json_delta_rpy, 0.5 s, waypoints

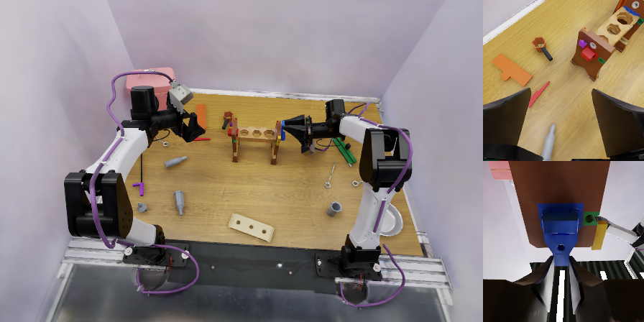R 418 -96 172, 1 98 -21, -100 1 0, 21. L 389 216 201, 63 -68 -38, -73 -68 1, 87. Camera -171 36 843, 54 2 -84, 6 -100 2

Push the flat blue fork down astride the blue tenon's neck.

{"right": {"position": {"x": 2.3, "y": -0.1, "z": -8.3}, "rotation": {"roll": -1.6, "pitch": 1.2, "yaw": -0.5}, "grip": 0.00}, "left": {"position": {"x": -0.2, "y": 0.0, "z": -0.2}}}
